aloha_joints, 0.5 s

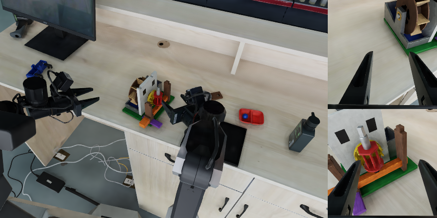R joints -7 106 -29 -64 50 1, 389 -265 95, 72 68 -11, 66 -73 -17, 70. L joints -43 111 -49 -46 0 1, 356 2 94, 72 -66 -22, -68 -73 -1, 45. Camera -140 -330 704, 62 11 -78, 20 -98 2
[-0.752, 1.931, -0.856, -0.807, 0.002, 0.018, 0.42, -0.119, 1.857, -0.511, -1.122, 0.872, 0.021, 0.66]

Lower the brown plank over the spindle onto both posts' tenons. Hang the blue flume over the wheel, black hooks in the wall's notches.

[-0.583, 1.897, -0.769, -0.826, -0.023, 0.028, 0.42, -0.095, 1.753, -0.478, -0.936, 0.659, 0.059, 0.67]
